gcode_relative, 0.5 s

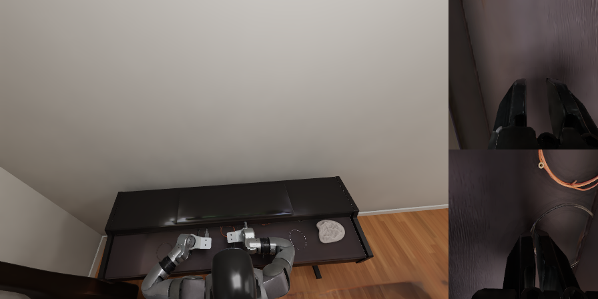R 252 -76 28, 31 6 -95, 95 6 31, 2. L 223 142 64, 21 -30 -93, -95 16 -26, 16. Camera -87 17 1072, 68 -3 -73, -7 -100 -3

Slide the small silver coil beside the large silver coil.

T1 G91 G1 X-53.2 Y-92.1 Z3.3 A2.6 B-0.1 C-13.3 S0.0
T2 G91 G1 X0.0 Y0.0 Z0.0 A0.0 B0.0 C0.0 S16.1
